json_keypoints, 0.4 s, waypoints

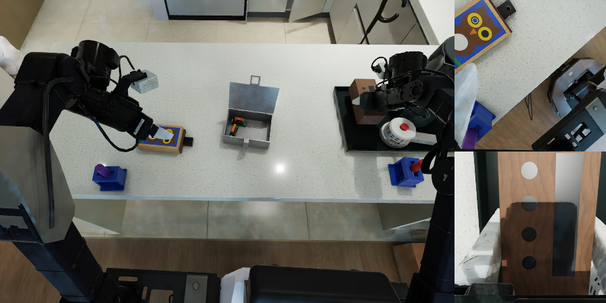R 554 -326 62, 49 2 -87, 3 -100 0, 62. L 359 252 202, 18 -45 -88, -60 -76 26, 97. Camera 72 74 691, 43 2 -90, 4 -100 0
{"right": {"points": [495.4, -328.4, 166.6, 553.1, -285.0, 62.3, 555.5, -367.3, 61.9]}, "left": {"points": [338.1, 305.2, 307.2, 324.4, 207.3, 217.4, 394.3, 296.3, 186.3]}}

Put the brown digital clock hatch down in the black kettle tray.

{"right": {"points": [495.6, -328.2, 167.2, 554.0, -305.5, 62.8, 555.2, -347.3, 62.7]}, "left": {"points": [351.2, 302.8, 294.5, 322.2, 227.1, 188.2, 413.3, 300.9, 176.1]}}
